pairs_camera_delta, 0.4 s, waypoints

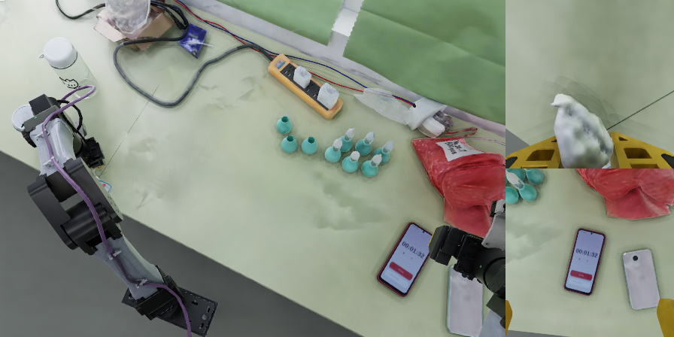R 378 139 753, 14 -11 98, 94 34 -9, 93. L -401 -4 1079, 0 33 94, 90 -40 14, 22. Camera 1049, 0 -33 -94

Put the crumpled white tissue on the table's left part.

R: position x=+0 y=+0 z=+0 | L: position x=-2 y=+8 z=+16 rotation rx=-0.5 ry=-0.3 rz=-0.4 grip=-2
